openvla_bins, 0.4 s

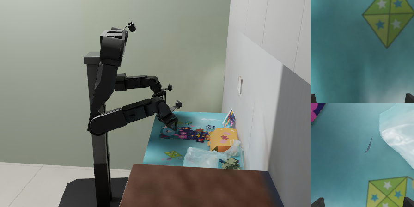R 91 125 1612, 44 74 52, 46 31 -83, 62. L 56 2 2047, 41 89 21, -26 33 -91, 70. Base. Camera 811, 0 -94 -34

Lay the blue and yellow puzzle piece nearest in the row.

128 128 128 128 128 128 158 128 128 128 128 128 128 176 143 122 129
